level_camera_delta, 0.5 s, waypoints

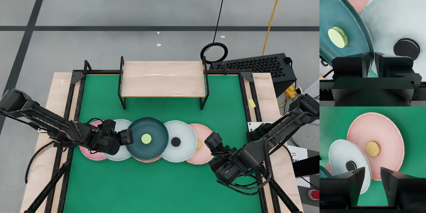R 221 890 197, -36 85 39, 60 53 -60, 25. L -153 925 256, 54 78 30, -82 57 1, 6. Camera 1018, 0 91 41, 100 0 0

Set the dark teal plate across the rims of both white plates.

R500500500500500500499 L500501501500500500520
